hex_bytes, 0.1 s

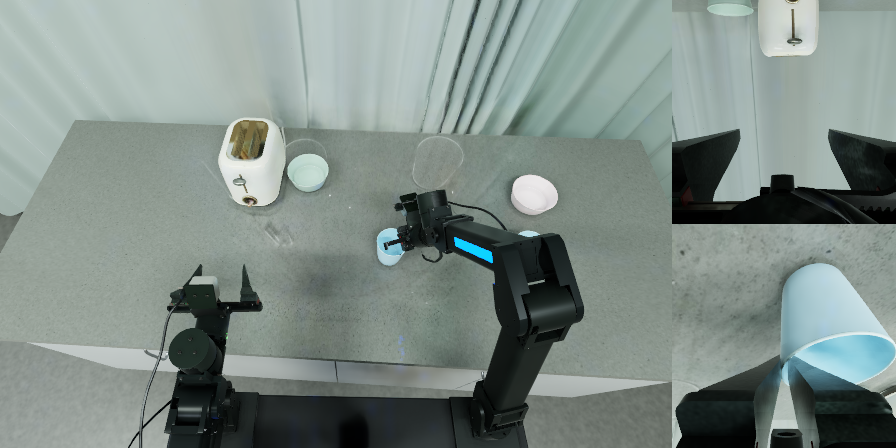R 159 841 434, -26 88 40, -93 -12 -34, 4. L -237 674 278, -1 9 100, -100 -2 -1, 83. Camera 923, -2 87 49, 100 2 0

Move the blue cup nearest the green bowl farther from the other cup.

8088008147FB8167EDFFF800800800800800800000
